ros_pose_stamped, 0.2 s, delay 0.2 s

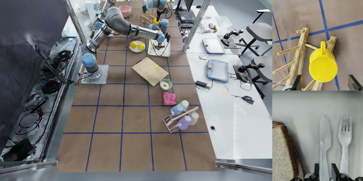R 696 -13 46, -1 0 -100, -14 -99 0, 25. L 709 435 148, 0 51 -86, -21 -84 -50, 78. Camera 423 -1126 1010, 1 49 -87, 100 0 1
right_pose: {position: {x: 0.6959, y: -0.0133, z: 0.0458}, orientation: {x: -0.998, y: 0.068, z: 0.005, w: 0.002}}
right_gripper: {position: 0.0248}
left_pose: {position: {x: 0.7094, y: 0.4347, z: 0.1483}, orientation: {x: -0.959, y: 0.100, z: 0.027, w: 0.263}}
left_gripper: {position: 0.0777}

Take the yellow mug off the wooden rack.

right_pose: {position: {x: 0.6959, y: -0.0132, z: 0.0458}, orientation: {x: -0.998, y: 0.068, z: 0.004, w: 0.002}}
right_gripper: {position: 0.0243}
left_pose: {position: {x: 0.7041, y: 0.4451, z: 0.1314}, orientation: {x: -0.958, y: 0.111, z: 0.024, w: 0.263}}
left_gripper: {position: 0.0876}
